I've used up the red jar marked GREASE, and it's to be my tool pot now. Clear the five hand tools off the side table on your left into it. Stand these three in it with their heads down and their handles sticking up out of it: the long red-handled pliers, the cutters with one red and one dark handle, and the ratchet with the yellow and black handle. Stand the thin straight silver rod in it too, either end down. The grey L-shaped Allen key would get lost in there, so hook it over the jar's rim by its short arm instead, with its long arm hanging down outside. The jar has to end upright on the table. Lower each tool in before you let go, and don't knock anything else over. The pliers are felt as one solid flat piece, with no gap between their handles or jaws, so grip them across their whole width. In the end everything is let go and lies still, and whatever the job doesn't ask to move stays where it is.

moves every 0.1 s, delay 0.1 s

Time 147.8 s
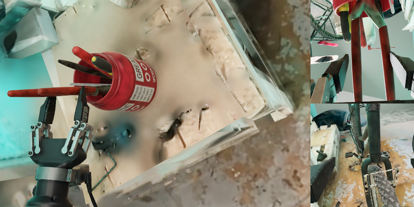C562 R574612246478530593597502523101e588622087 L398615268494523597401489497056e361579115

L500505499
L501502499
L501502500
L501502500
L501502499
L501502499
L501502500
hold
L500501500500501500517
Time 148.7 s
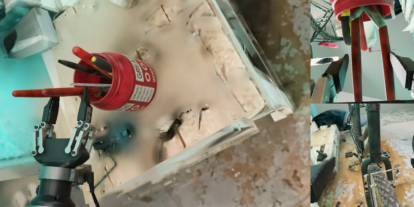C562 R574612246478530593597502523101e588622087 L399617268495524597401489497056e361578115

L499500500501500500517
L498499500501499500515
L500503499499500500505
L501502499
hold
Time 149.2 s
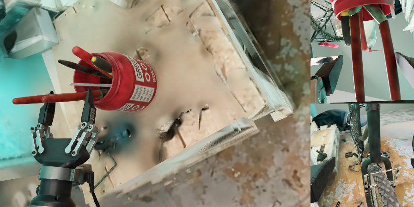C562 R574612246478530593597502523101e588622087 L399617268495523597401489497071e361578115

hold
hold
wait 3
L499499493500500499510
L499498485499499498510
L495500475495496493518
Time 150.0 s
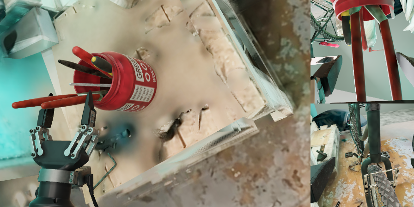C562 R574612246478530593597502523101e588622087 L398617266495524597401490497076e362580112

L493500469493494489513
L490499472492492486511
L490501477491492485505
L488501482492492486500
L487502484492491486500
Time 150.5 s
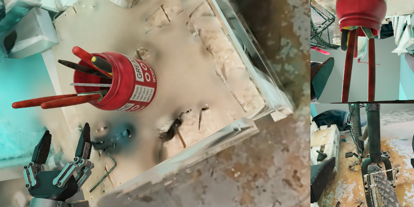C562 R574612246478530593597502523101e588622087 L394619253491540591402511485093e370586098

L488503486492491486500
L488502487492491487500
L488503488492491487495
L488503489492491486495
L488503489491490486491e496495504
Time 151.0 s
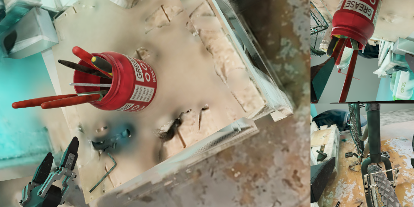C562 R574612246478530593597502523101e588622087 L389623245490557582411532467092e373590096

L488503490491490487493e493492506
L490503492492490488488
L490503492492489488491
L492502493491489488484
L492501494491489488488
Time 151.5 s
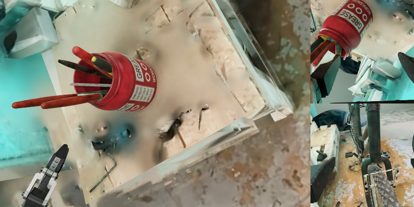C562 R574612246478530593597502523101e588622087 L385626239492571570430546445076e370588099

L493501496492489488480
L494501496492488488485
L496502497491488489478
L496502497491488489485
L497504497492487489482
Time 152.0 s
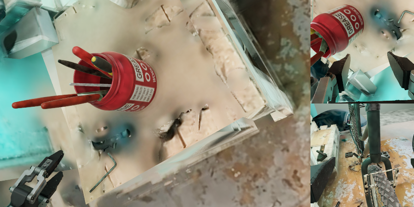C562 R574612246478530593597502523101e588622087 L383628235497584554457548424045e366584107

L496506497492487489488e491483512
L498510496491487489486e491481511
L496513496491486490491
L497515495492486490491
L498518495492486490494
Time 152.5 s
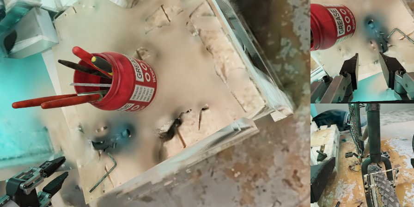C562 R574612246478530593597502523101e588622087 L382632234503590543487543410027e362578112

L498520495491485490495e495487509
L499520495491485490500e495486509
L498522495492485491500
L498524495492485491500
L500526495492485491500
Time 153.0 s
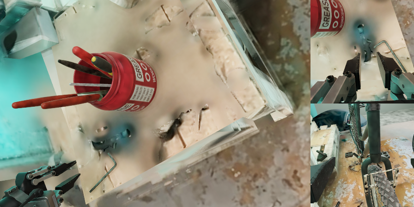C562 R574612246478530593597502523101e588622087 L382641232509594533516531406022e360575115

L499526495492484491500
L500526495492484492500
L499526496492484492500
L500525497493486492500
L499522497494488494500
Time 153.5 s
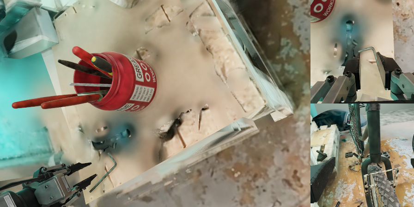C562 R574612246478530593597502523101e588622087 L382655229517596524548513413022e359573119

L500518498495490495500e497491509
L500510499497495498500e498492507
L498509498497496499500
L500508500497495498500
L500509499497495498500
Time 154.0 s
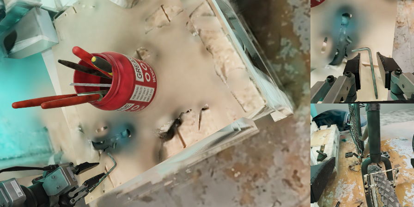C562 R574612246478530593597502523101e588622087 L382660229520596521558506419022e358570122

L500508499498496498500
L500508499498496498500
L500508499498495498500
L500507500498496498500
L500504500e499493506
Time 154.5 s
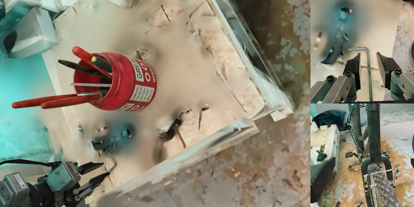C562 R574612246478530593597502523101e588622087 L382664228522596519565500424022e358570124

Le499494504
hold
hold
hold
L500506500
L500510500
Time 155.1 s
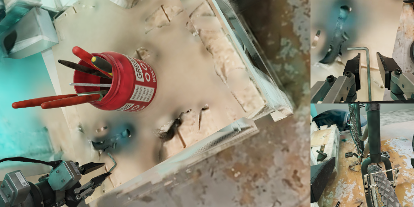C562 R574612246478530593597502523101e588622087 L382665229522596519565500424022e357568125

L500510498
L500508498
L500508499
L500509499
L500509499
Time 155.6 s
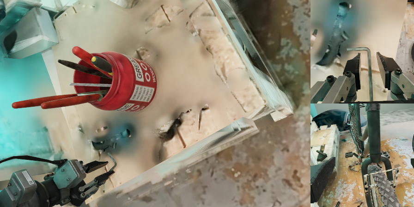C562 R574612246478530593597502523101e588622087 L382669229522596519565500424022e357567126

L500509498
L500508498
L500505498499500500478e499494505
L500503498499500500478e499495504
L500503496499500500487
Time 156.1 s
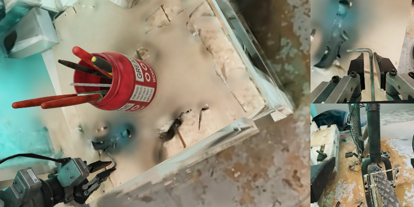C562 R574612246478530593597502523101e588622087 L382671229522596519565500424006e357566128

L500502497499500500495
L500502497499500500495
L500502497499500500495
L500502497
L500502497
L500502497
L500502497
L500502497
L500502497
L500502497
L500502497
L502496501501499499495
L504489505503498498495
L510477511509496496495
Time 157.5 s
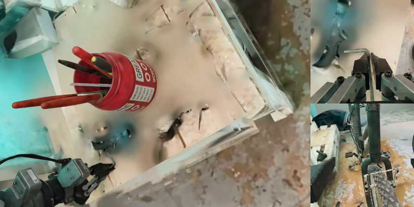C562 R574612246478530593597502523101e588622087 L382671229523595520566500425006e357567126

L516469517514494494495
L520467518517493493495
L522468518517494493495
L524469518517494493495e510513472
L524470519517493493495e510510475
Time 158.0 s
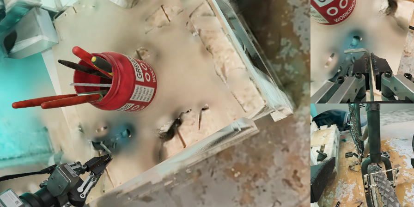C562 R574612246478530593597502523101e588622087 L389657237528585545574511434006e361575112

L524474516516493493495
L524476516516494493495
L524478516516494493495
L523479516516493492495
L522482515516493492495
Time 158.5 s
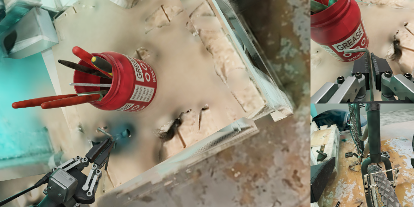C562 R574612246478530593597502523101e588622087 L399645246528564571584520449006e367582102

L522483515516494492495
L520485515516494492495
L519487515516494492495
L517489515516494492495
L517490515516494492495
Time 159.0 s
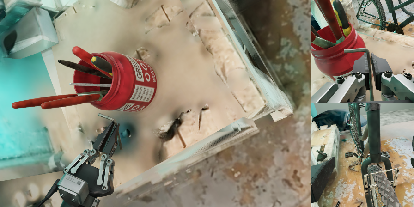C562 R574612246478530593597502523101e588622087 L408635255524534591592522467006e374595098

L514492516515493492495
L513493516515493492495
L510493516516493492495
L509493517516493492495
L506494517514494492495
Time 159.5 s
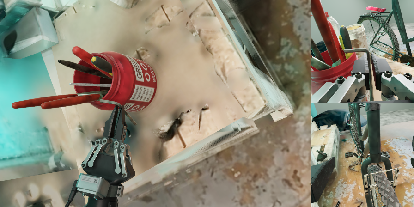C562 R574612246478530593597502523101e588622087 L412631262516507599597518483006e382609100

L505494515512495493495
L502496512510495495495
L502498507505497497495
L501498506504498498495
L500495507505497497495
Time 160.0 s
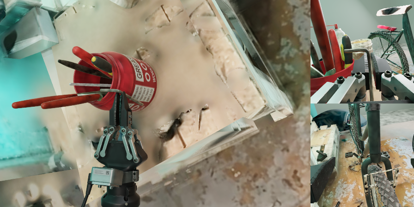C562 R574612246478530593597502523101e588622087 L413629267508489599599512494006e392623105

L500496508506497496495
L500496508506497497495
L499497508506497497495
L500497506504498498495
L501499503
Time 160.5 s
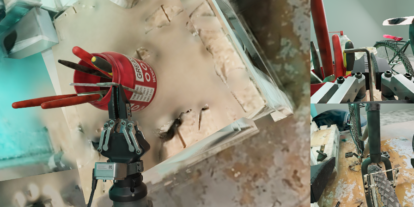C562 R574612246478530593597502523101e588622087 L412627270502479598600508500006e397629108

L501498501
hold
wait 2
L500503501501500499495
L498508501
L498512501
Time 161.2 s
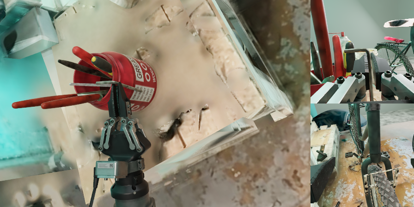C562 R574612246478530593597502523101e588622087 L412628271501478597600507500006e398630109

L498510501501500500495
L499508501
L498509501
L499508501e509506500
L499508501e511506499
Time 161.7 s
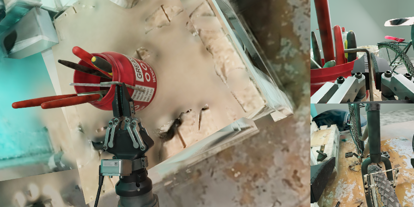C562 R574612246478530593597502523101e588622087 L411632271502477597600507500006e400631110

L497505501
L497501501
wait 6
L498500500
L497500500
L498500500500500500514
